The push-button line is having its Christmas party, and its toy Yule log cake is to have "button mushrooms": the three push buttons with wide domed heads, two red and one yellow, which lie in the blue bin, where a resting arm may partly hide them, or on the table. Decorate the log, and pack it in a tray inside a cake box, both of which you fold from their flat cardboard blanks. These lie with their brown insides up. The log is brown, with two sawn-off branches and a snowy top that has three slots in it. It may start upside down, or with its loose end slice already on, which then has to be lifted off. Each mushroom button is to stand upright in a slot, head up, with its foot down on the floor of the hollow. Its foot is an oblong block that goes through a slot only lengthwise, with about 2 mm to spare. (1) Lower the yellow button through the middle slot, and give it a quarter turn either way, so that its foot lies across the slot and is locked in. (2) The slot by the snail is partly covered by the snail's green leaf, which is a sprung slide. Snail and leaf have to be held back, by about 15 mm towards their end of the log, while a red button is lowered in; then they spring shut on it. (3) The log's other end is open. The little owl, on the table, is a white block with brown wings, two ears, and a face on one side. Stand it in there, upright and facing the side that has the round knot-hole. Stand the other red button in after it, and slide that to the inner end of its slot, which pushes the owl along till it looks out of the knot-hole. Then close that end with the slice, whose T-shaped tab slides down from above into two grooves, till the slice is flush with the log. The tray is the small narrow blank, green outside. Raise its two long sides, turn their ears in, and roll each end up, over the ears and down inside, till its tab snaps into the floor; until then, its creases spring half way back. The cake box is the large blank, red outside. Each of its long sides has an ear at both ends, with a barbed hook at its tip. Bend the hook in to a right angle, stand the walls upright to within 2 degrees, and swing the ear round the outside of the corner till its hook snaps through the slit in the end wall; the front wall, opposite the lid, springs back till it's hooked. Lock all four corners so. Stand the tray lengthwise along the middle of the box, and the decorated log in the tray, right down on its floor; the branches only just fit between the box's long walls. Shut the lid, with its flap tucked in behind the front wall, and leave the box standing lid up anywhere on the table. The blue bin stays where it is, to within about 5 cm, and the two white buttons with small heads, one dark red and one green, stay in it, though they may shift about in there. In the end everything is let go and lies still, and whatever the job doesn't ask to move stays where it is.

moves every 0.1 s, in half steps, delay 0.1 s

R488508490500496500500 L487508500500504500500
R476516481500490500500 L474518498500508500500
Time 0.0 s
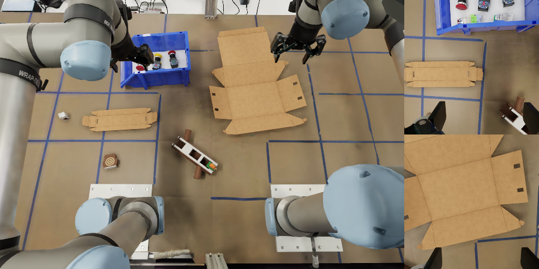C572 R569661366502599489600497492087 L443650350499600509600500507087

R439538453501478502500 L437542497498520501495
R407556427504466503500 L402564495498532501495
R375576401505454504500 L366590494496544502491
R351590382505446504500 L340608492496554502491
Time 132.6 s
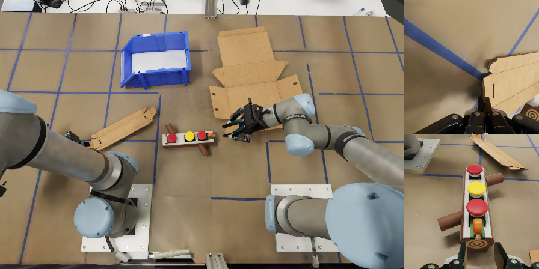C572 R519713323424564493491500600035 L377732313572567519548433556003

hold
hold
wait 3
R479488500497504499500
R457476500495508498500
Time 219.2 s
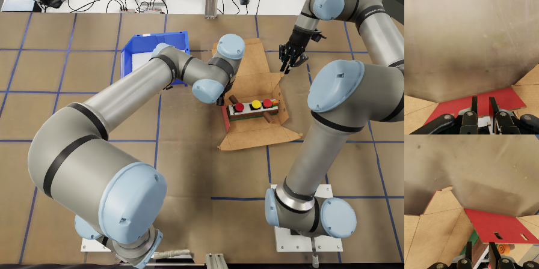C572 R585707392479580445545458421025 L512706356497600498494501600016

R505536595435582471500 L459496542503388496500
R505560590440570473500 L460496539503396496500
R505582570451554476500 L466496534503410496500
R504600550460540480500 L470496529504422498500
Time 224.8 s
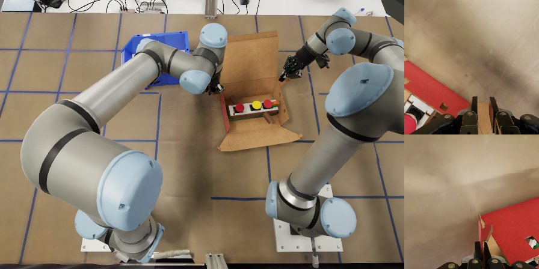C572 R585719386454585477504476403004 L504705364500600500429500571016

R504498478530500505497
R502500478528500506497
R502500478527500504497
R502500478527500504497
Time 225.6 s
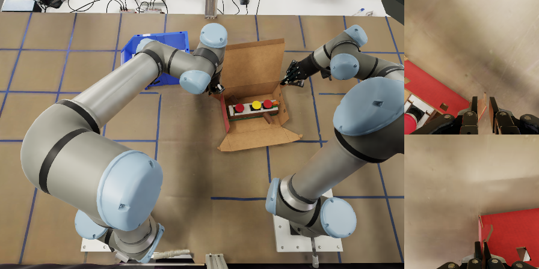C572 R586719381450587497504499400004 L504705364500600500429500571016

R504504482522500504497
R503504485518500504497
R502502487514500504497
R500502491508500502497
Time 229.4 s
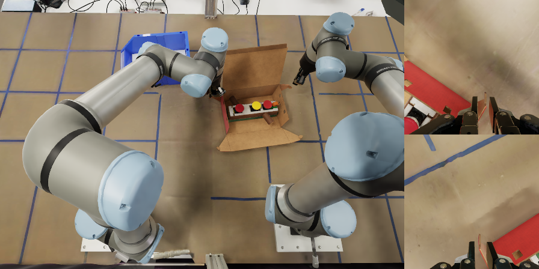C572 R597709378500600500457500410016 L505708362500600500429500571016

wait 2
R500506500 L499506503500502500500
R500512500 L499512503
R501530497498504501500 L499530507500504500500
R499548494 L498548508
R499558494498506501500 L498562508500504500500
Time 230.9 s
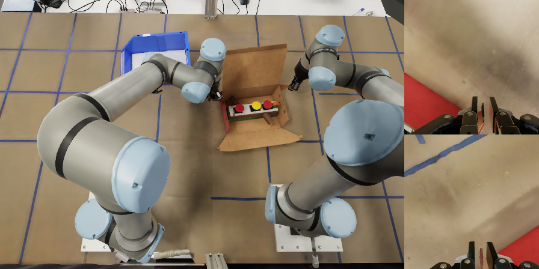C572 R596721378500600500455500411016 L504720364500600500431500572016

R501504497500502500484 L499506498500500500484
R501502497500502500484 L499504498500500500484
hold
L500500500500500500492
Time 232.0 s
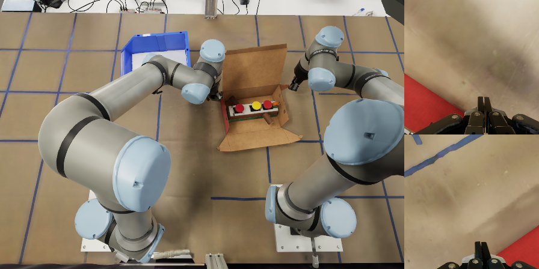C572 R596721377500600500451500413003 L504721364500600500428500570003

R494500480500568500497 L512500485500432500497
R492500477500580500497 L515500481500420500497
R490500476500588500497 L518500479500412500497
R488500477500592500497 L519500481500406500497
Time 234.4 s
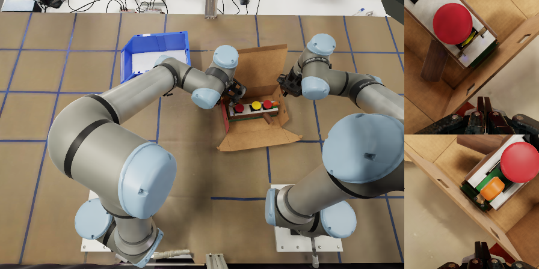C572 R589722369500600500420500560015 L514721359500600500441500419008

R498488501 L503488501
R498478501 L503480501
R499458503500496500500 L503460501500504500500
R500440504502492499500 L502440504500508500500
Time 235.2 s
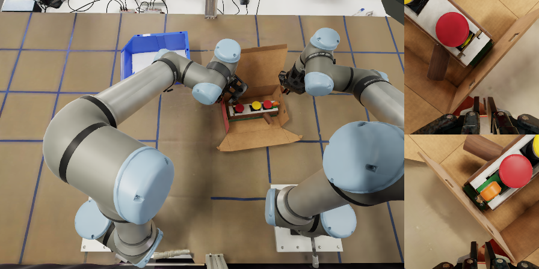C572 R588715370499600500411499546018 L515714359500600500429499430016

R489482513500392500514 L508480516500608500516
R487486514502388499513 L508484516500612500513
R487488514502388499513 L508488516500612500516
R487490514500388500513 L508490516500612500513
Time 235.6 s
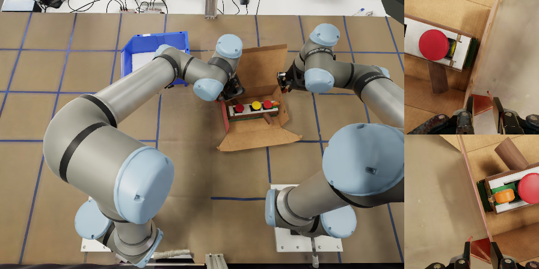C572 R586713371499600500400499503032 L516712361500600500405500467029

R489490513500396500511 L508490516500604500514
R488490511500402500511 L509492513500598500511
R490492510500416500508 L508492511500584500511
R491494509500428500507 L507494510500572500508
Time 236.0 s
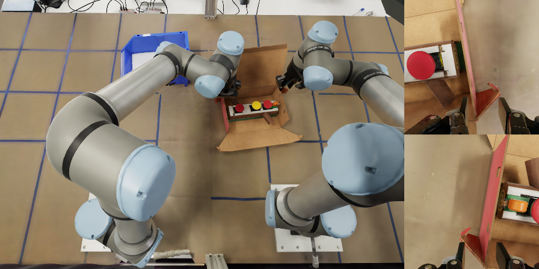C572 R585712373499600500408499461042 L517711363500600500400500510040

R495494507500446500500 L505494509500554500506
R496496505500460500500 L504496507500540500500
R497496504500474500500 L502496504500524500500
R499498503500484500500 L501498502500514500500
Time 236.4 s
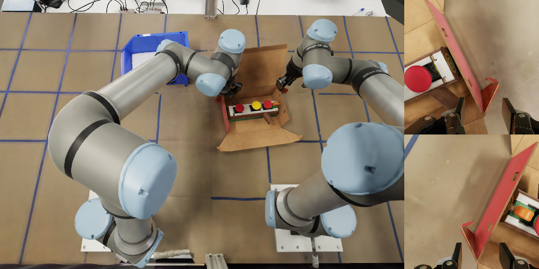C572 R584711373499600499419499442046 L517711364500600500405500531046

R498498501500492500500 L501498502500508500500
hold
hold
hold
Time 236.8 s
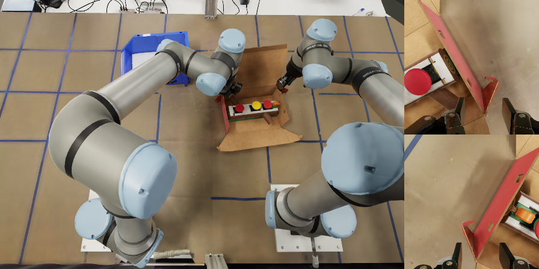C572 R584711374499600499421499439046 L517710364500600500406500534046

hold
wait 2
R501512502 L500512500
R501524502 L500522500
R501542502501502497500 L500540500
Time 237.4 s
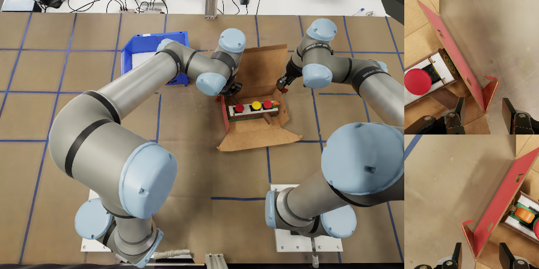C572 R584711374499600500421499439046 L517711364500600500406500534046

R503558501 L499556498500498500500
R502556499 L499556498
R502550499 L499550498
R502534499 L499534498
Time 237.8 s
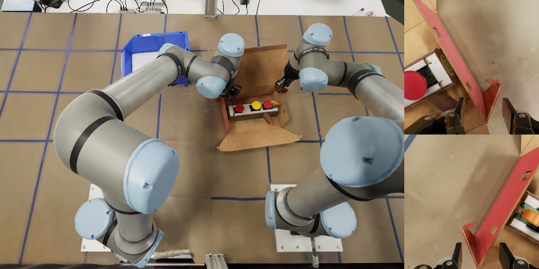C572 R584717374500600500420500439046 L518717364500600500406500534046

R502522499 L499522498
R502514499 L499512498
R501508497 L497508499
R501506497 L497504499
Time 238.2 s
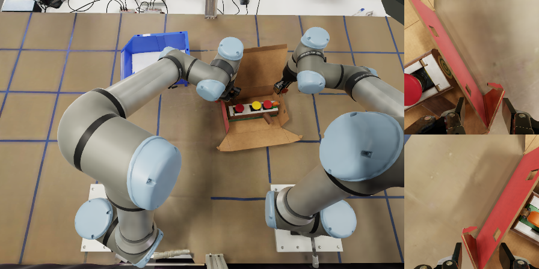C572 R584720374500600500420500440046 L518719364500600500406500534046

hold
hold
hold
hold
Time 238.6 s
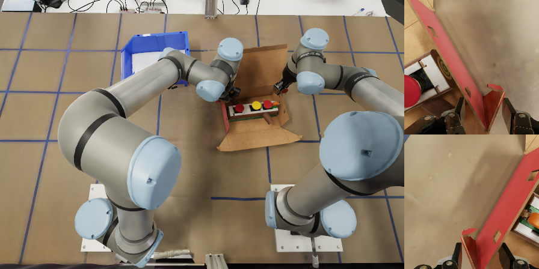C572 R584720374501600500420500440046 L517720364500600500406500533046

hold
R497498499501510502500 L504498500500490500500
R494498497501516502500 L508498498500484500500
R492498493501522502500 L512498496500478500500
R492496493501524502500 L513498495500478500500
R490496494500524500500 L513500495500478500500
R490496494500522500500 L513500495500478500500
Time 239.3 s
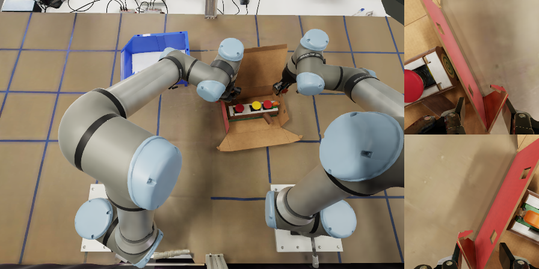C572 R584720373500600500415500447046 L518719364500600500403500525046

R488496495500520500500 L513500495500480500500
R490498494500518500500 L512500496500480500500
R491498496500516500500 L512500496500482500500
R491498496500516500500 L512500498500484500500
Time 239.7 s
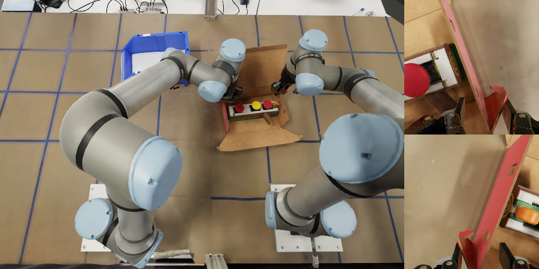C572 R582720372500600500411500455046 L519720363500600500401500516046

R492498498500512500500 L510500497500488500500
R492496498500512500500 L511500499499488498500
R492496498500512500500 L509498500499488498500
R492496498500512500500 L511498499499488498500
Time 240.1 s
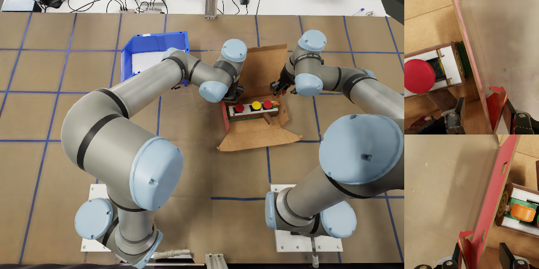C572 R582720372500600499408500460046 L520720363500600500401500511046

R492496498500514500500 L511498499500486500500
R490498498500514500500 L511498499500486500500
R490498498500514500500 L512500501500486500500
R489498497500514500500 L512500501500486500500
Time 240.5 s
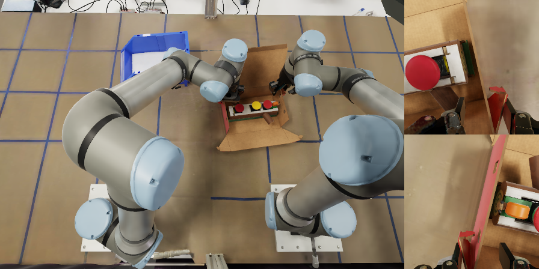C572 R581720372500600499406500465046 L521719363500600500400500505046

R492498498500512500500 L509500500500488500500
R495498498500508500500 L507500501500492500500
R495498498 L506500499
R497498499 L504498500
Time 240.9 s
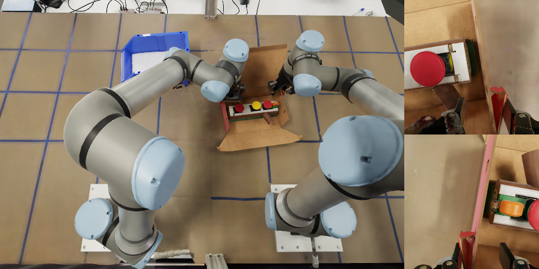C572 R580720372500600499405500470046 L522720363500600500400500500046

hold
hold
hold
hold
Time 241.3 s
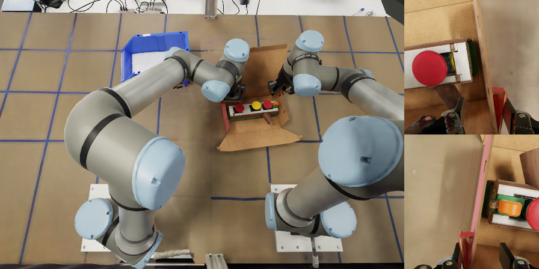C572 R580720371500600499405500470046 L522719363500600500400500500046

hold
R501498502503502501500 L497500499500498500495
R504498503503506501500 L496500500500494500495
R506498503501508502500 L494500501500492500495
R507498505500512500500 L491500500500488500490
R509498504500512500500 L489498501500488500500
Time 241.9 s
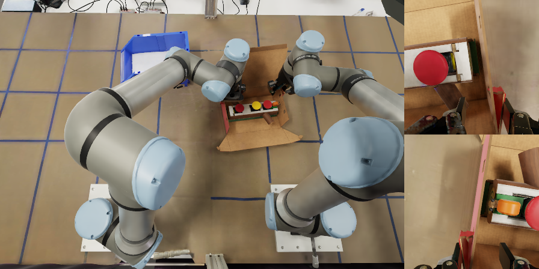C572 R580720372500600500404500472046 L522719363500600499400500498041

R509498504500512500500 L491498500502488499500
R509498504500512500490 L492496502502488499494
R509498504500512500490 L492496502502488499500
R509498504500512500490 L492496502500488500500
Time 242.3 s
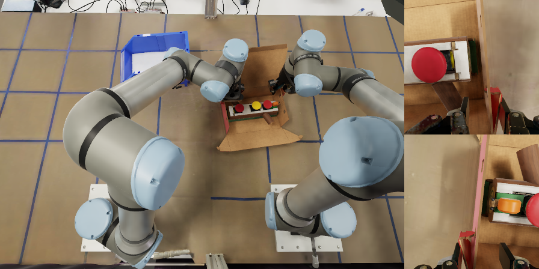C572 R581720372500600500403500477046 L521719363500600500400500493036

R507498505500512500490 L490496503500488500500
R507498505500512500500 L489496501500488500500
R508498507500512500500 L489496501500488500500
R507498505500508500500 L491498500500490500500
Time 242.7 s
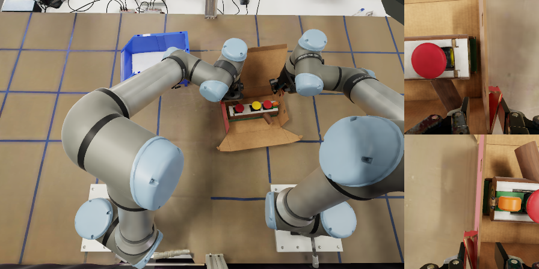C572 R582719372500600500402500481035 L520719363500600500401500488036

R506500503500506500500 L494498501500494500500
R504500503500504500464 L496498500500496500464
R504502503500502500464 L497498499500498500464
R503502501500502500464 L497498499500500500464
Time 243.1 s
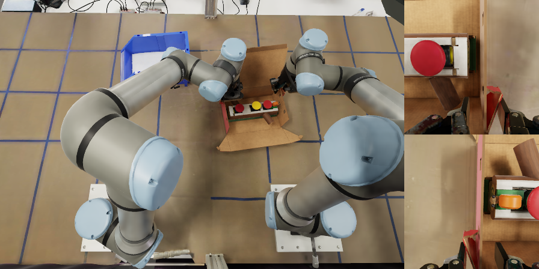C572 R582719373500600500401500484035 L520719363500600500401500485036

R503502501
R501500502500500500481 L497498499500500500473
R501502502500500500494 L500500500500500500488
R500500500500500500494 L500500500500500500494
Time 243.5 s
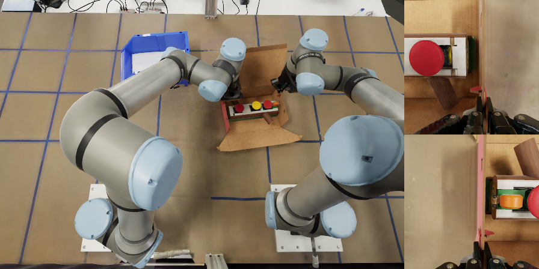C572 R582719373500600500401500484006 L519719363500600500401500485006

R500500500500500500494 L501500502500500500494
L501500502500500500494
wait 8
R499500498500500500514 L499500498500500500514
R499500498500500500514 L499500498500500500514
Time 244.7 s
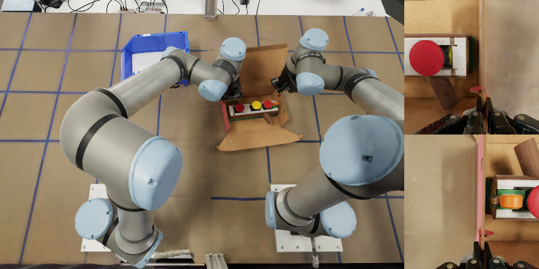C572 R583719373500600500401500485006 L520719364500600500401500485006

R499500498500500500514 L499500498500500500514
R499500498500500500514 L499500498500500500514
R500482500 L499482498500500500510
R498466501 L499464498
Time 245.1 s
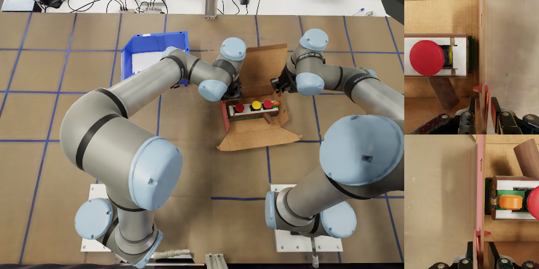C572 R582719373500600500401500484020 L520719364500600500401500485020

R529436487500506500500 L509436470506490494500
R558410476500514500500 L519414442510480490500
R604422454500526500500 L528426413522456477500
R642440434500538500500 L534446389531436468500
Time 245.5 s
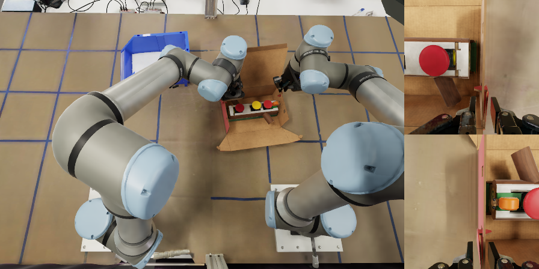C572 R586712371500600500401500488020 L521711360502600503402503480020

R673464417500546500500 L541466368537420458500
R695482403500552500500 L545480354543410452500
R711492398500556500500 L545488342541406444500
R718496391500558500500 L547492337538406439500
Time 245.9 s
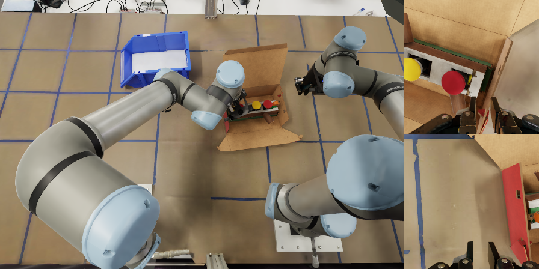C572 R607707361500600500400500507020 L526708344515596522416524451020

R722498389500558500500 L547492332533408430506
R724498388500558500500 L547492332530410425506
R724500388500558500500 L545498341529412419509
R724500388500556500500 L540504350528414415509
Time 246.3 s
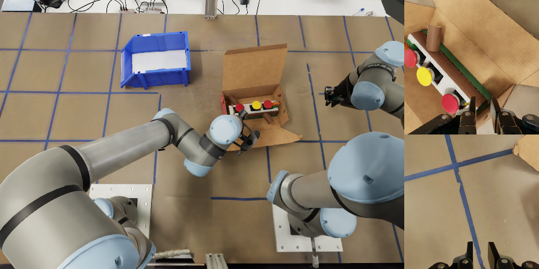C572 R634707348500600500405500531020 L532707324528585544450552431022

R724500388500556500500 L535532366524426422507
R725500386500556500500 L529558380519436429500
R725500386500558500500 L520582410514452441500
R725500387500558500500 L513598434510464451500
